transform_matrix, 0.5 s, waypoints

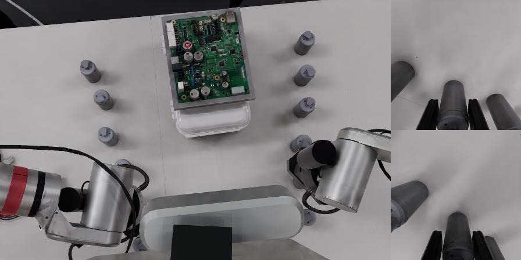R 170 -249 51, 0 0 -100, -80 -60 0, 34. L 152 121 50, 0 0 -100, 84 54 0, 34. Camera 134 -9 944, 18 -2 -98, -10 -99 0
right matrix: 0.598 -0.801 0.002 0.170 -0.801 -0.598 0.001 -0.249 0.000 -0.002 -1.000 0.051; gripper: 0.034
left matrix: -0.536 0.844 0.000 0.152 0.844 0.536 -0.003 0.121 -0.003 -0.002 -1.000 0.050; gripper: 0.034

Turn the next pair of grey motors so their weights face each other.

right matrix: 0.598 -0.802 0.003 0.170 -0.802 -0.598 0.001 -0.248 0.001 -0.003 -1.000 0.064; gripper: 0.054
left matrix: -0.533 0.846 -0.001 0.153 0.846 0.533 -0.003 0.121 -0.002 -0.002 -1.000 0.063; gripper: 0.054
